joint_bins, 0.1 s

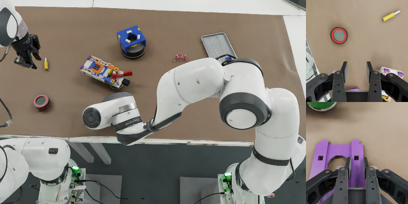R joints 41 29 36 -110 -55 118 122, 262 152 25, 46 -14 -88, -24 -97 3, 26. L joints -1 -34 7 -140 4 107 -72, 366 477 245, -1 0 -100, 98 -19 -1, 39. Camera -181 9 1031, 44 0 -90, 3 -100 2

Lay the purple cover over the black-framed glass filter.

128 128 128 128 128 128 128 0 128 128 128 128 128 128 128 112
